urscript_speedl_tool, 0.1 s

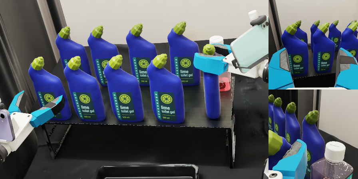R 110 535 898, -61 7 79, 79 1 61, 49. L -330 549 813, 37 -1 93, 93 1 -37, 111. Camera 883, -9 57 82, 99 16 0

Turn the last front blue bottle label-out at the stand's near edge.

speedl(in_tool([0.000, 0.000, 0.000, 0.00, 0.00, 0.00]), a=5) # right
rq_move(235) # right
speedl(in_tool([0.000, 0.000, 0.000, 0.00, 0.00, 0.00]), a=5) # left
rq_move(56) # left
